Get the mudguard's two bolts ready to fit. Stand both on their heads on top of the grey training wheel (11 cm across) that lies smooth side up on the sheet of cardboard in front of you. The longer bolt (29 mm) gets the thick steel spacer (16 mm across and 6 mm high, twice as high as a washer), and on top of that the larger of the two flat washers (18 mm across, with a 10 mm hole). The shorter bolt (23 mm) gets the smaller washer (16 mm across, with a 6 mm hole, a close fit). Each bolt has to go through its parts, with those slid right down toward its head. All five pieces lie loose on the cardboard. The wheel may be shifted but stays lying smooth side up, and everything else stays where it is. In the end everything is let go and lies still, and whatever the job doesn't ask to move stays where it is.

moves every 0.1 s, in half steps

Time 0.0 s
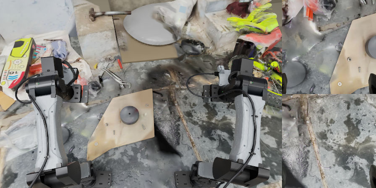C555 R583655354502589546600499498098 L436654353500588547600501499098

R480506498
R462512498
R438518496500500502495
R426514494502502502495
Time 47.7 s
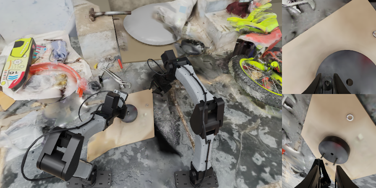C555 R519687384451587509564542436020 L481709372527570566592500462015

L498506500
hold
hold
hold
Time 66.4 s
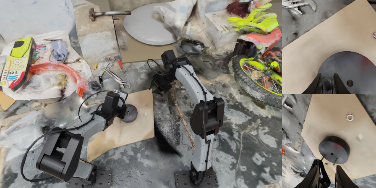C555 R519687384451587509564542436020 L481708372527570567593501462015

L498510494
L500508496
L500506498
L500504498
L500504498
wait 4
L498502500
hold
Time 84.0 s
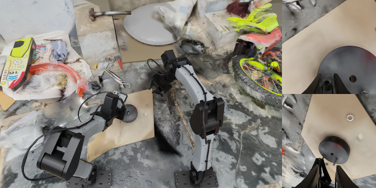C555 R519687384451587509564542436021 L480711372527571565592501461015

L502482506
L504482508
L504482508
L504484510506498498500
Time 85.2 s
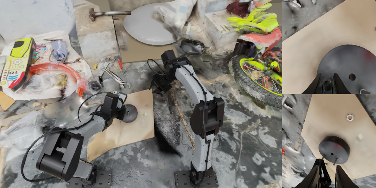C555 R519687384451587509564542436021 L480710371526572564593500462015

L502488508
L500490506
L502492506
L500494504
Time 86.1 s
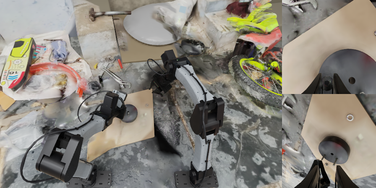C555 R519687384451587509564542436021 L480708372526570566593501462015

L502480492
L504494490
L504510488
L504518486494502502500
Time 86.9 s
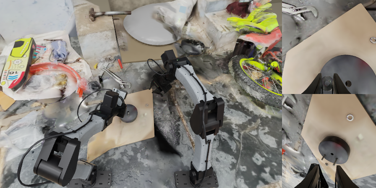C555 R519687384451587509564542436021 L481704373527568568593501462015

L498536480492500502500
L496540478490502504500
L496540478488502504500
L498538478490502504500
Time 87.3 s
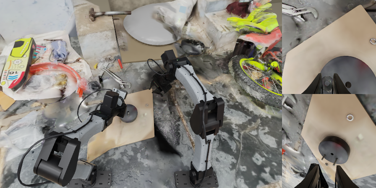C555 R519687384451587509564542436021 L481704373527567569593501463015

L498538480490502504500
L498532482490502504500
L500522490494500502500
L500516492
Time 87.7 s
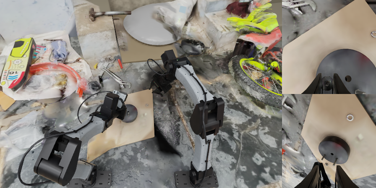C555 R519687384451587509564542436021 L481707371527569567593501462015

L500512494
hold
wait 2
L500500502
L500502502
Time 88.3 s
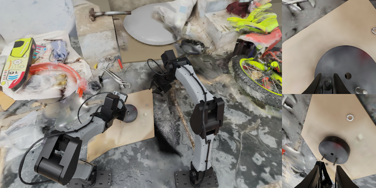C555 R519687384451587509564542436021 L481709370526570566593501462015

hold
L500502504
hold
L500504502
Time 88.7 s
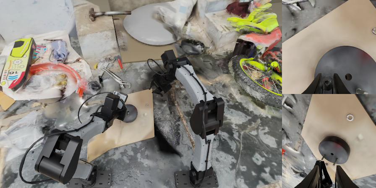C555 R519687384451587509564542436021 L481709370526570566593501462015

L500504500
L500504500
L498504500
hold
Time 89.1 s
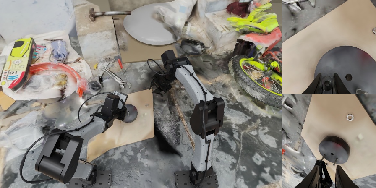C555 R519687384451587509564542436021 L481710370526570566593501462015

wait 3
L500502500
hold
L500502500
L500502500
L500504500
hold
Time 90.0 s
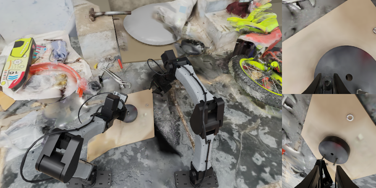C555 R519687384451587509564542436021 L481710370526570566593501462015

hold
hold
L500502500
hold
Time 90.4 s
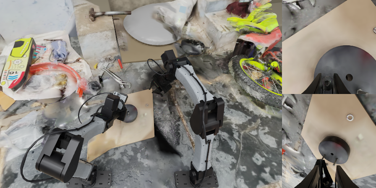C555 R519687384451587509564542436021 L481710370526570566593501462015

hold
L500502500
hold
L500504500
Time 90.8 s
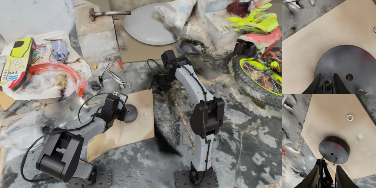C555 R519687384451587509564542436021 L481711370526570566593501462015

hold
hold
L500504500
L500504500
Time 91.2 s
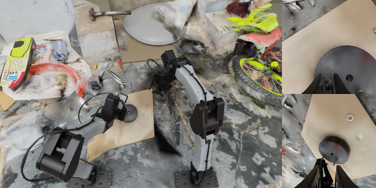C555 R519687384451587509564542436021 L481711371527570566593501462015

L500506498
L498506498
L498506498
L498508498
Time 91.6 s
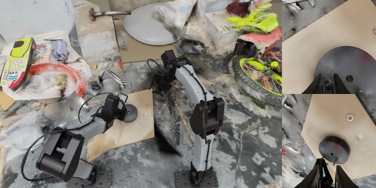C555 R519687384451587509564542436021 L481711371527570567593501462015

L500508498
L500508496
L498508496
L498508496
L498508496
L498508496
L500508496
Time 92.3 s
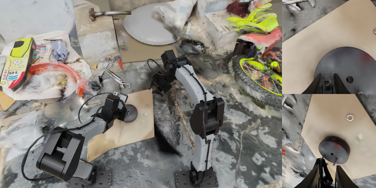C555 R519687384451587509564542436021 L481711371527569567593501462015

L500508496
L498506496
L502488504
L502488504
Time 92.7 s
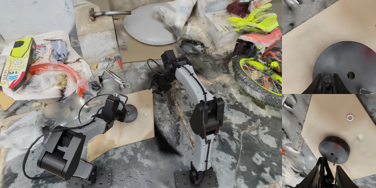C555 R519687384451587509564542436021 L481713370526571565593501462015

L502488504
L502488504
L502488504
L502488504
L502488506
L502488506
L502488506
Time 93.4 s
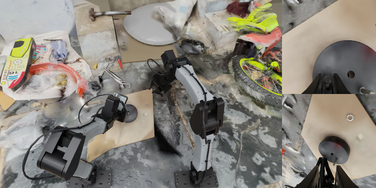C555 R519687384451587509564542436021 L481713370526571565593501462015

L502490506
L502490506
L502490506
L502492506
L502494506
L502496504
L502498504
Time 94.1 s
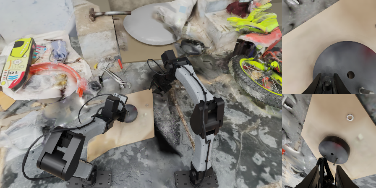C555 R519687384451587509564542436021 L481713370526571566593501462015

hold
L500504500
L500506500
L500508498
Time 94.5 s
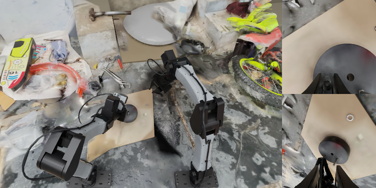C555 R519687384451587509564542436021 L481712370527570567593501462015

L498510496
L498510496
L498512496
L498512496
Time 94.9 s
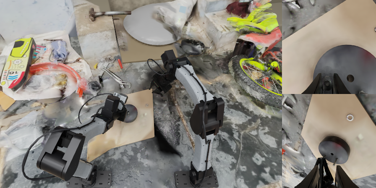C555 R519687384451587509564542436021 L481712371527569567593501462015

L498512494
L498514492
L498514492
L496512494
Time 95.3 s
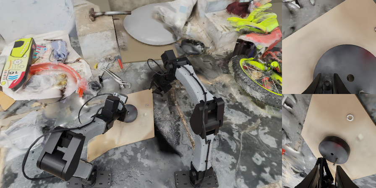C555 R519687384451587509564542436021 L481712371527569567593501462015

L498510496
L500508496
L500508498
L500504498
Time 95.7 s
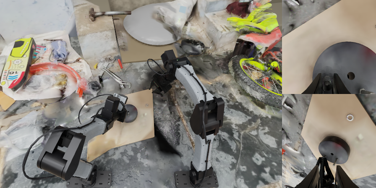C555 R519687384451587509564542436021 L481713370526570566593501462015

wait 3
L500502500
L500506498
L498508498
L500510498
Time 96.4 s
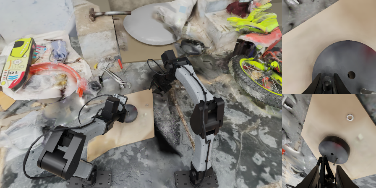C555 R519687384451587509564542436021 L481714370526570566593501462015

L500510500
L500510500
L500510500
L500510500
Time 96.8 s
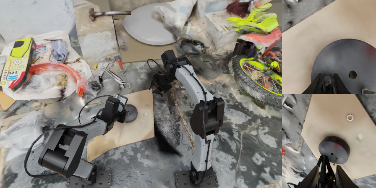C555 R519687384451587509564542436021 L481715370526570566593501462015

L500506500
L500506500
L500504498
L500504498
L500504498
L500504498
L500504498
L500504498
L500504498
L500504498
L500504498
L500504498
L500504498
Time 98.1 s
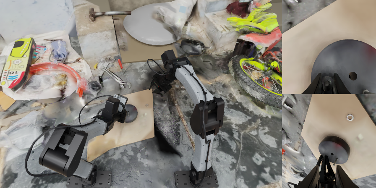C555 R519687384451587509564542436021 L481716370527570567593501462015

L500502500498500500514
hold
L500498500500502500496
L502496500500502500492
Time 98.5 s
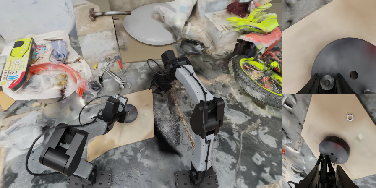C555 R519687384451587509564542436021 L481716370526570566593500462020

L500496502500500500494
L498494502
L498496502
L498494502
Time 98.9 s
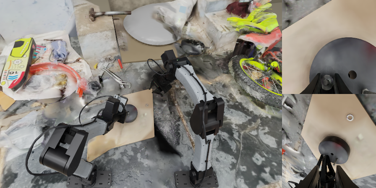C555 R519687384451587509564542436021 L481716370527570566592500462017

L498494502
L498494502
L498494504
L498496504
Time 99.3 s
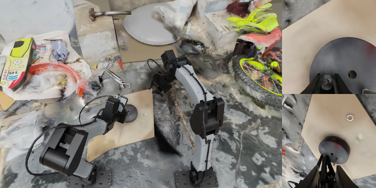C555 R519687384451587509564542436021 L481716370527571565592500462017

L498496504
L498496504
L498496502
L500496502502500500513
L500496502502500500513
L502496502502502498506
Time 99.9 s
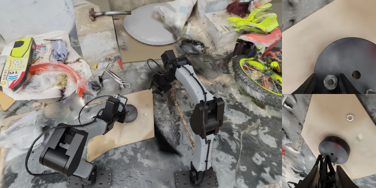C555 R519687384451587509564542436021 L480716370524571566593502464029

L506496500
L506496500
L508498500
L508498500
L506498500
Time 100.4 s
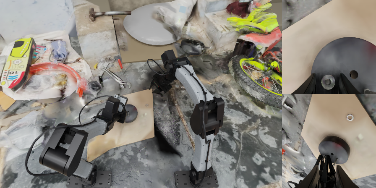C555 R519687384451587509564542436021 L481716370526571566593501462029

hold
hold
hold
hold
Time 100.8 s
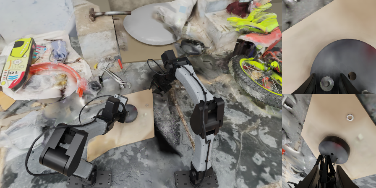C555 R519687384451587509564542436021 L481716370527570566592500462029

hold
L496482498
L496464498
L478454482500504500505
L460446476506508498505
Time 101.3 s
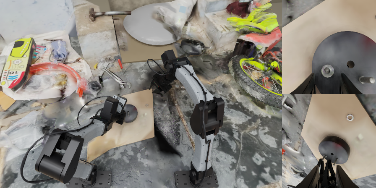C555 R519687384451587509564542436021 L478713367527572564592500461032

L460454480508508498500
L456486462502512500507
L450516446496516502507
L444522442496516502500
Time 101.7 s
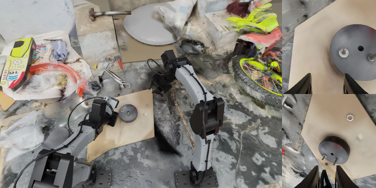C555 R519687384451587509564542436021 L469709361529570565591501459039

L468512460498516500500
L480516468500516500500
L482522468498516500500
L478528468498514500500
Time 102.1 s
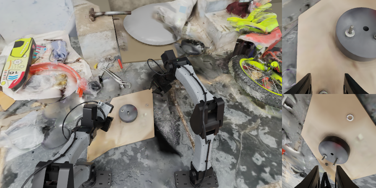C555 R519687384451587509564542436021 L463711356532570564589502454039

L482522472498512500500
L488518476498510498500
L494516482498510498500
L498520486498508498500
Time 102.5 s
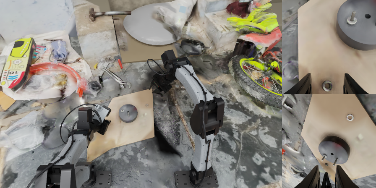C555 R519687384451587509564542436021 L461714354534570563587502450039

L498522488496506498500
L498524490496504498500
L496526490
L496524490
